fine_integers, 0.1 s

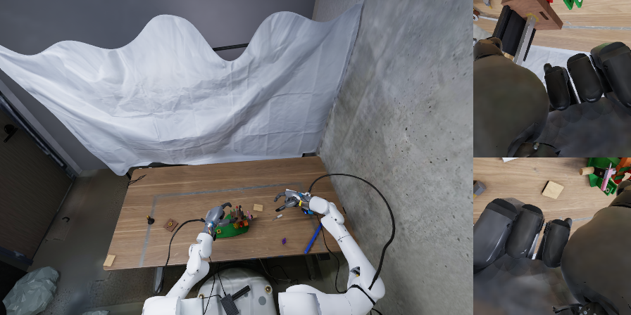R 512 -273 197, -26 58 -78, -92 11 38, 72, tips -80 -125 220, -80 -211 221, -31 -144 124, -10 -148 121, 4 -150 111. L 476 -12 215, 28 -66 -70, 93 37 1, 68, tips -61 123 229, -60 204 230, -23 143 133, -4 147 129, 11 154 118. Camera -90 -40 1311, 67 -1 -75, -6 -100 -3
51245,-27337,19696,-17446,22071,9695,7165,-7975,-12541,22031,-7971,-21096,22145,-3140,-14393,12426,-994,-14816,12135,428,-14950,11077,47581,-1162,21488,13565,19979,-5582,6809,-6101,12297,22877,-5979,20388,22994,-2279,14324,13315,-355,14706,12926,1059,15437,11752

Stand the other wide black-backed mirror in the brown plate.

52145,-30168,18422,-16935,23271,8932,7379,-7974,-12544,22032,-7960,-21071,22149,-3142,-14400,12415,-988,-14802,12157,423,-14969,11059,47553,-1108,21389,13548,20006,-5598,7018,-6094,12315,22877,-5968,20364,22995,-2284,14330,13303,-355,14706,12926,1053,15450,11739
